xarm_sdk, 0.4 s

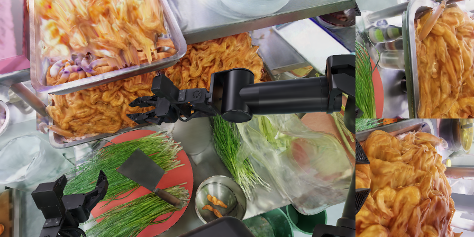R 516 35 384, 40 77 -49, 90 -42 7, 31. L 378 218 338, 81 -15 -57, -17 -99 2, 103. Camera 145 -2 1029, 42 -13 -90, -29 -96 0
right.set_servo_cartesian([515.9, 34.8, 383.6, 172.3, -60.2, 71.5])
right.set_gripper_position(253)
left.set_servo_cartesian([378.1, 218.3, 337.7, 178.2, -55.5, -8.1])
left.set_gripper_position(850)

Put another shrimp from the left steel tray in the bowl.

right.set_servo_cartesian([517.6, 39.3, 376.5, 172.1, -60.5, 72.1])
right.set_gripper_position(174)
